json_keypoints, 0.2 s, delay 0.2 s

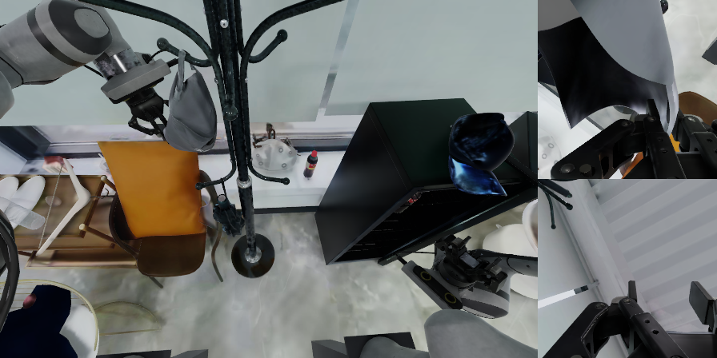R 227 -467 1152, 10 35 93, -86 -44 25, 53. L 581 233 1135, -34 -35 -87, -57 81 -10, 15. Camera 129 -6 1617, 53 -6 -84, -6 -100 3
{"right": {"points": [215.4, -508.2, 1039.9, 258.5, -450.7, 1142.6, 195.8, -482.6, 1161.0]}, "left": {"points": [621.3, 274.8, 1239.9, 570.5, 247.3, 1133.2, 590.6, 218.9, 1136.7]}}

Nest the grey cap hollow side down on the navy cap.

{"right": {"points": [215.3, -508.4, 1040.2, 258.0, -451.0, 1143.0, 196.2, -482.4, 1161.2]}, "left": {"points": [622.3, 277.0, 1248.2, 576.1, 240.7, 1143.1, 588.6, 224.6, 1145.1]}}
